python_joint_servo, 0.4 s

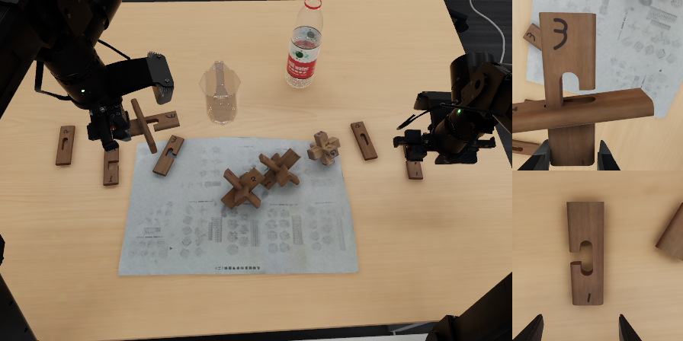R joints -8 101 75 -54 0 -5, 348 -355 61, 13 -1 -99, -8 -100 0, 45. L joints -17 109 118 -93 7 57, 342 172 203, 2 -15 -99, -97 -26 1, 28. Camera -1 4 704, 46 -5 -88, -5 -100 3
right.servo_j([-0.132, 1.756, 1.317, -0.943, -0.001, -0.081])
right.gripper.move(0.045)
left.servo_j([-0.305, 1.904, 2.065, -1.617, 0.123, 0.987])
left.gripper.move(0.028)

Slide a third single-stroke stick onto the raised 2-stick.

right.servo_j([-0.143, 1.779, 1.231, -0.835, -0.005, -0.099])
right.gripper.move(0.046)
left.gripper.move(0.000)
